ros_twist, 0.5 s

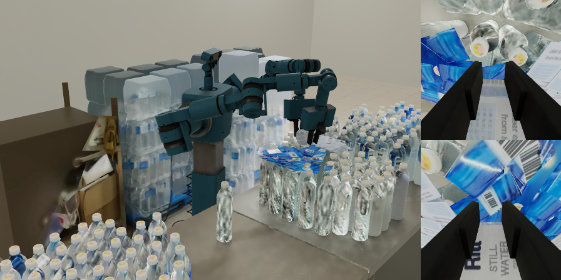R 548 -154 308, -14 12 -98, -65 -76 0, 23. L 476 -89 309, 9 -18 -98, 66 75 -7, 22. Base. Camera 873 -2018 984, -37 86 -34, 92 39 0

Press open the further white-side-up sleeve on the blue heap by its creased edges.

right_twist: {linear: {x: 0.014, y: -0.012, z: -0.032}, angular: {x: 0.01, y: 0.01, z: 0.00}}
right_gripper: {position: 0.022}
left_twist: {linear: {x: -0.020, y: 0.015, z: -0.014}, angular: {x: 0.00, y: 0.01, z: 0.00}}
left_gripper: {position: 0.022}
cmd_vel: {linear: {x: 0.000, y: 0.000}, angular: {z: 0.000}}
